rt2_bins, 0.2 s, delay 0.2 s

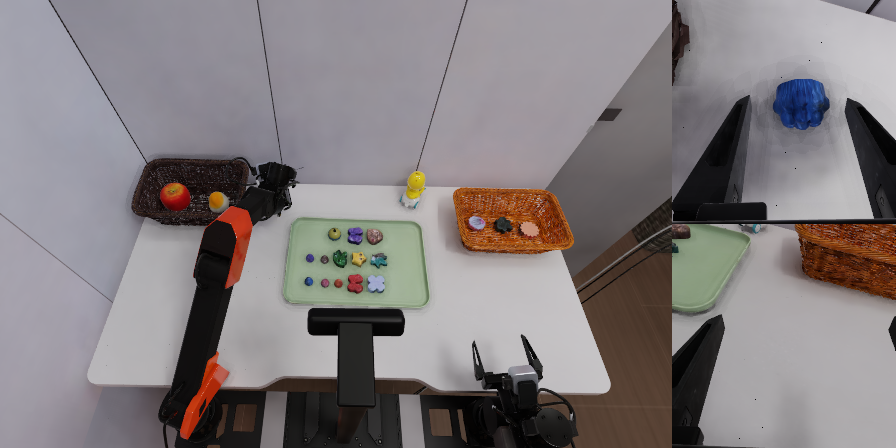R 127 -319 125, 100 7 -6, 8 -98 19, 94. L 568 222 31, 64 20 -74, 31 -95 0, 55. Camera -111 29 900, 56 0 -83, 2 -100 2

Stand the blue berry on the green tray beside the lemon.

0 128 128 128 128 128 128 0 128 128 128 128 128 129 219
